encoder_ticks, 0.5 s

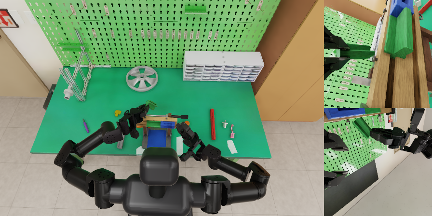R joints -28 -68 69 -124 32 4 -52, 408 -112 373, 57 62 53, -27 -47 84, 44. L joints -42 59 -45 -126 -81 -22 -37, 533 101 369, 81 -48 -34, 40 87 -29, 18. Camera -151 -29 1428, 54 2 -84, 4 -100 0
1730,1275,2836,643,2408,2093,1460,44,1569,2715,1537,618,1129,1803,1623,18

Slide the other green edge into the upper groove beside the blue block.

1730,1275,2836,643,2408,2094,1460,44,1607,2649,1568,553,1240,1898,1535,4
